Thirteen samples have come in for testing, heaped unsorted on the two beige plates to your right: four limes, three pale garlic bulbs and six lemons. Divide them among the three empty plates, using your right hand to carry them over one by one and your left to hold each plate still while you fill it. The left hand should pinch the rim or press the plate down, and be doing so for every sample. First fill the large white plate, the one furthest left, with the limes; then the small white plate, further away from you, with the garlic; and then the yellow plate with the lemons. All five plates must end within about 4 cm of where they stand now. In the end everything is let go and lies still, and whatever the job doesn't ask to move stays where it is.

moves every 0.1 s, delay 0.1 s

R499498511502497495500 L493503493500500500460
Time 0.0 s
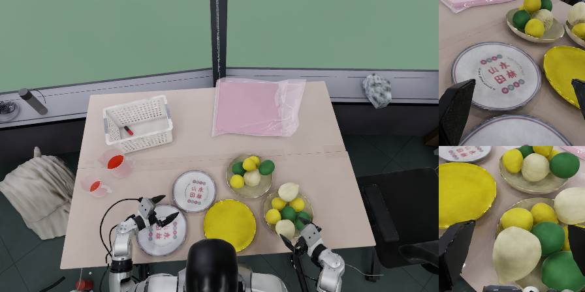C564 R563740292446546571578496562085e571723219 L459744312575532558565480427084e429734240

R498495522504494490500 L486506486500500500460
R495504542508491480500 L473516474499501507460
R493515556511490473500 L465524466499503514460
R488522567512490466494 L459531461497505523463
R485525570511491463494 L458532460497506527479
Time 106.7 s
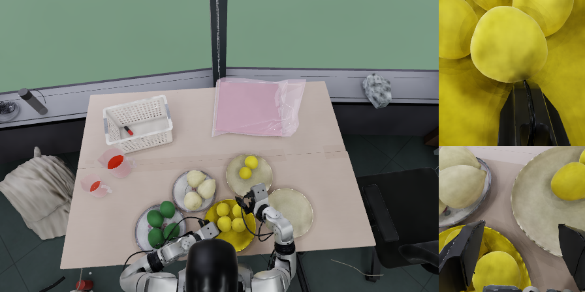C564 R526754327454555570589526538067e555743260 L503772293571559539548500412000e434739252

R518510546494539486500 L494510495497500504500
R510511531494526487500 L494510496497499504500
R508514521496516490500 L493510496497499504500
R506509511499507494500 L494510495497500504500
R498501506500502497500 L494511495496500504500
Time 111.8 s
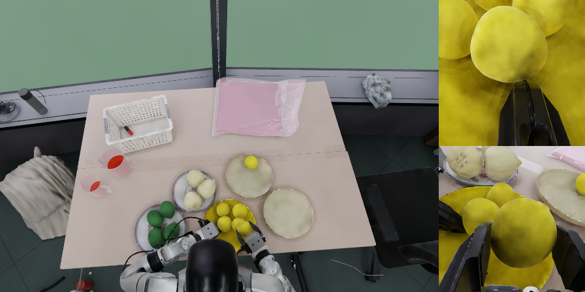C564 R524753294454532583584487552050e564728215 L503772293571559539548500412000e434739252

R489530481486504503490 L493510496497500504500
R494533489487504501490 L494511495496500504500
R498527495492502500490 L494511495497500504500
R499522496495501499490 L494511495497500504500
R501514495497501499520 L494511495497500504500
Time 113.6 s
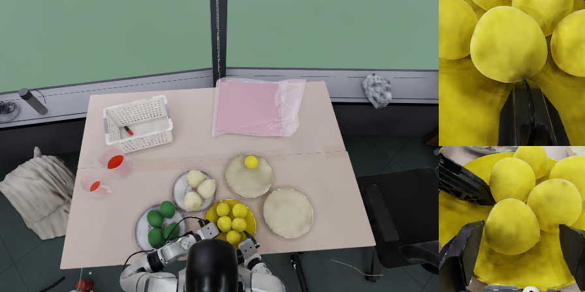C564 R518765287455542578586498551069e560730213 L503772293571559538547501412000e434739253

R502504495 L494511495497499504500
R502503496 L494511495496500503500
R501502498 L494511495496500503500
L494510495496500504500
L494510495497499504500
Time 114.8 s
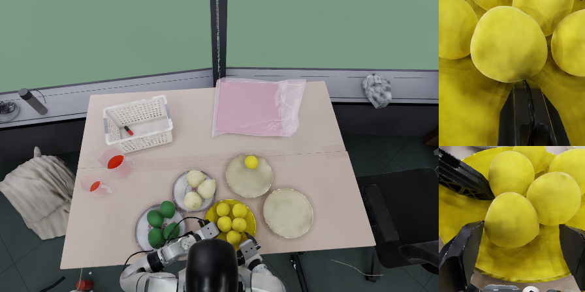C564 R520765286456545578586498550069e560730213 L503772293571559539548500412000e434739252

R520466535511500507500 L494510495496500504500
R520467555512503507505 L494510495496500504500
R517469566511506505505 L494511495497500504500
R510476572504509500500 L494511495497500504500
R508485572498512496500 L494511495497500504500
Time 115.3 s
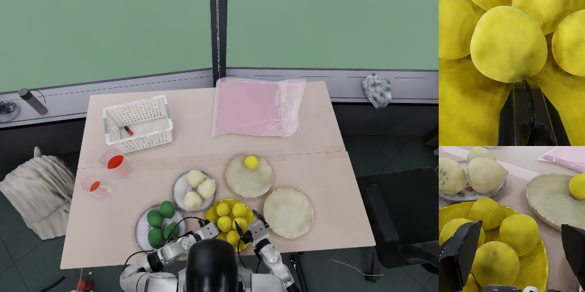C564 R525752304455529584587495548073e564735223 L503772293571559539548501412000e434739253

R514495571493513491500 L493510496497499504500
R522503569490513487500 L493510496497499504500
R531515565491510484500 L494510496496500504500
R534521562493508483500 L494511494496500504500
R527526552497504483500 L494511495496500504500
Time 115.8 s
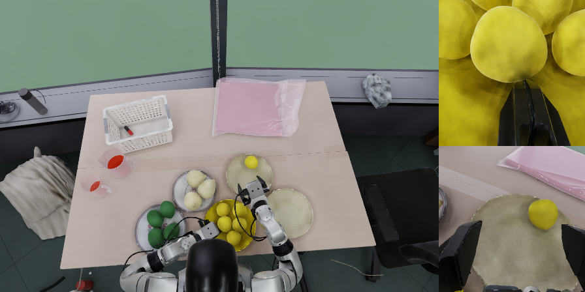C564 R532748338474539589593483534073e561740259 L503772293571559539547501412000e434739253

R516522545502501486500 L494511495497499504500
R507517532504500490500 L494511495497499504500
R503509526504500494500 L494511495497500504500
R501498517504500498500 L494511495496500503500
R502491511504500499500 L494510495496500503500
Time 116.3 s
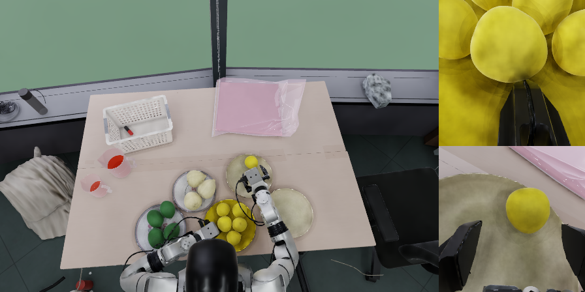C564 R537760352482545588589469533073e558737269 L504772293571559539547501412000e434739253

R501488508504500500500 L494510495497499503500
R501487507504500500500 L494511495497500504500
R501487507503500501500 L494511495497500504500
R500487507503500501500 L494511495496500504500
R501487507503500501500 L493510496497500504500
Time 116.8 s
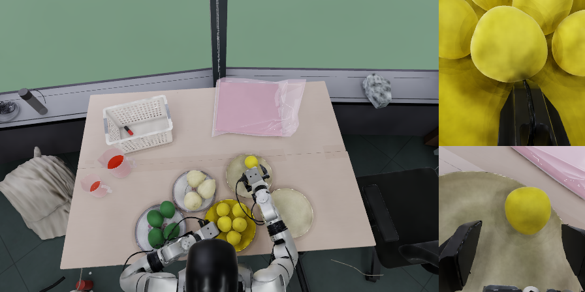C564 R537761353482544588589468534073e558737270 L503772293571559539548500412000e434739252

R501486507504501501500 L494511495496500504500
R501486507504500501500 L494511495497500504500
R501486507504501501500 L494511495496500504500
R501486507504501501500 L494511495497500504500
R502487507503501500500 L494511495496500504500
R502487507503500500500 L494511495497500504500
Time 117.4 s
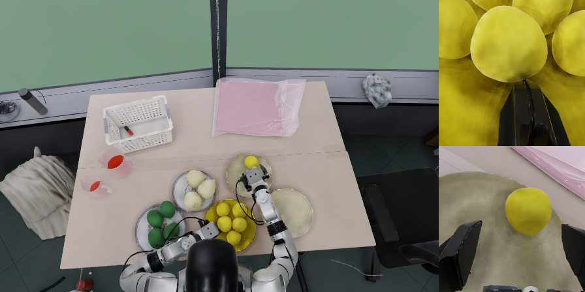C564 R536761353482544588589469534073e557737270 L503772293571559539548500412000e434739252

R502491515503500501500 L493511495496500504500
R502494524504500501500 L494510495497500504500
R503500530504501500500 L494510495496500504500
R502504531503501500500 L494511495497500504500
R502504526503501500500 L494511495496500504500
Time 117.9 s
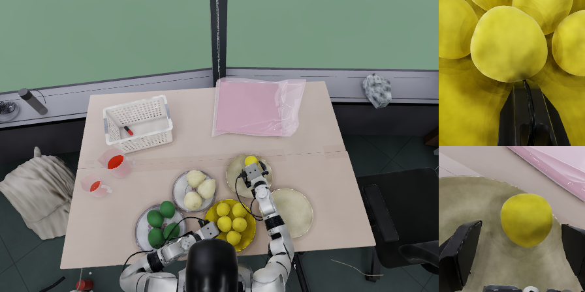C564 R536763358482544588589469534073e555735273 L503772293571559539548500412000e434739252

R503502521 L494511495497500504500
R502498516503500500500 L494511495496500504500
R501494515503500500500 L494511495497500504500
R500490512503500500460 L494511495497500504500
R499489509503500500460 L494510496497500504500
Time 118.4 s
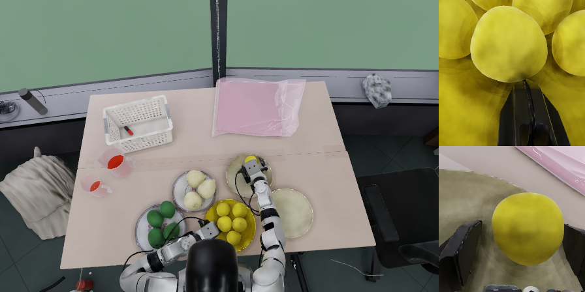C564 R537769364483544588589469533066e548732280 L503772293571559539548500412000e434739252

R498487508504499500471 L493510496497499504500
R497486508504499500481 L493510496497499504500
R496479502503499500481 L494511495496500504500
R495472495503500501481 L494511494496500504500
R493463479504497504490 L494511495496500504500
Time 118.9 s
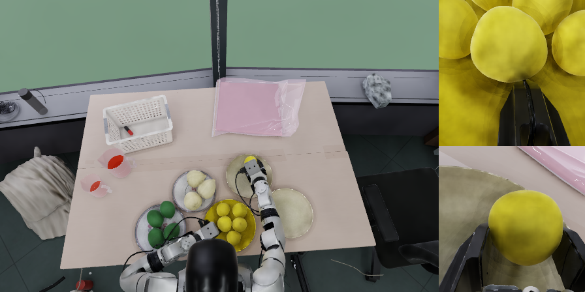C564 R537768363483545588588468534050e549733278 L503772293571559539548500412000e434739252

R492457468506495508490 L494511495497500504500
R492455452506491511490 L494511495497500504500
R490456444505488513490 L494511495497500504500
R493460438503486513490 L494510495496500504500
R493463436502485513490 L493510496497499504500
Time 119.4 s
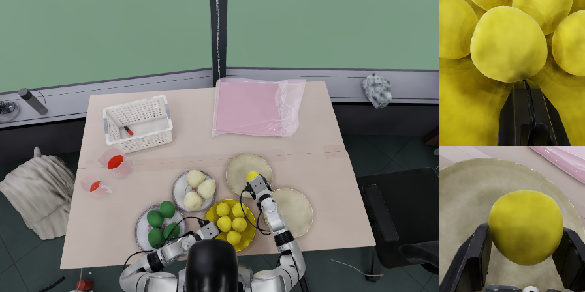C564 R537761341471544585588477542050e564737259 L503772293571559539548500412000e434739252

R496468435501485512490 L494511495496500504500
R497470436500484511490 L494511495497500504500
R495474437500485509490 L494511495496500504500
R493479437500486507490e500476443 L494510495497500504500
R486487441501488505490e492479448 L494511495496500504500
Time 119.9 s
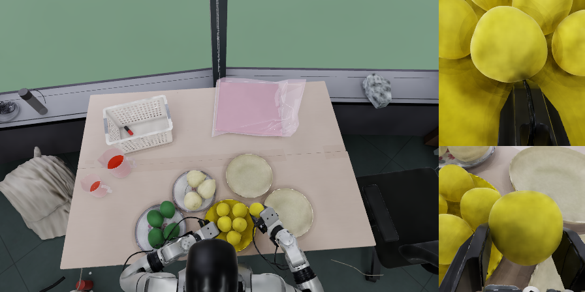C564 R537757307447546571579496561050e572729232 L503772293571559539548500412000e434739252

R483494447502490502490 L494511495497500504500
R482500458503493500490 L494511495497500504500
R482502466503495500490 L494511495497500504500
R484504480503497500490 L493510496497499504500
R487505489503498499490 L493510496497499504500
